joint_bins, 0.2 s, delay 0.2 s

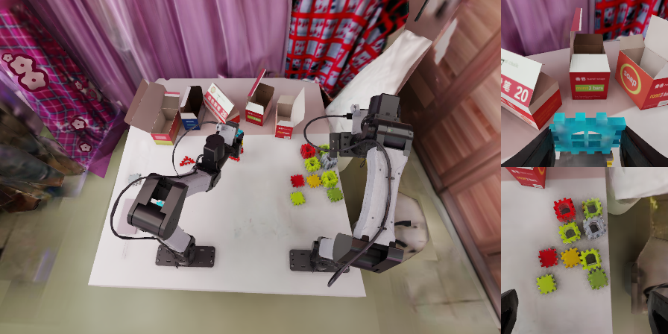R joints -12 78 98 -84 -5 -11, 278 -272 294, 44 1 -90, 2 -100 0, 98. L joints -20 91 36 38 0 0, 420 78 148, 90 -33 -28, -34 -94 0, 50. Camera -140 3 944, 47 1 -88, 4 -100 0

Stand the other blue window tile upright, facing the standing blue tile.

128 128 128 128 128 128 255 128 124 127 125 128 128 182
